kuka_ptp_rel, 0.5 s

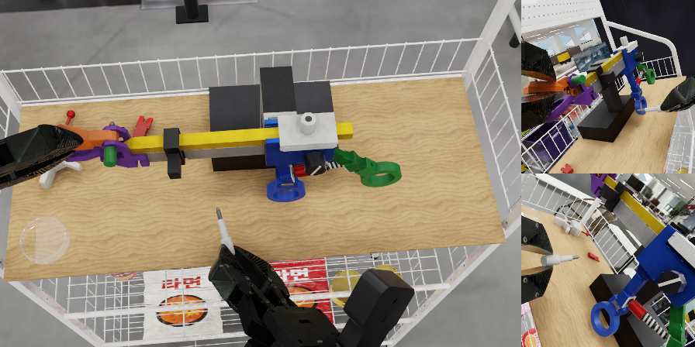R joints -38 -33 97 -109 -86 -39 -43, 454 57 107, 82 43 -38, 8 -74 -67, 12. L joints -32 61 -32 -84 -55 -52 2, 540 210 239, 50 -79 -35, 12 46 -88, 12. Camera 239 38 774, 43 -3 -90, -8 -100 0

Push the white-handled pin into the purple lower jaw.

R: PTP_REL {A1 9.12, A2 6.92, A3 -7.29, A4 1.27, A5 -5.64, A6 -7.87, A7 12.77}
R: GRIP(0.0)
L: GRIP(0.0)
